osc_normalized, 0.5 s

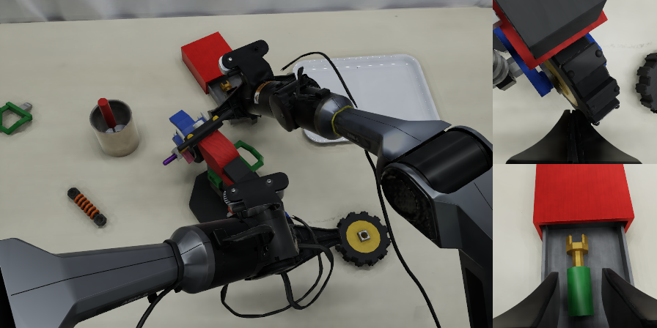R 508 -12 45, 60 34 -72, 49 -87 0, 30. L 199 -63 89, 25 -20 -95, 9 -97 22, 0. Camera -6 20 737, 47 -5 -88, -4 -100 4

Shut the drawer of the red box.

[-0.112, -0.120, 0.225, -0.022, 0.051, 0.015, 0.40, 0.000, 0.000, 0.000, 0.000, 0.000, 0.000, 1.00]
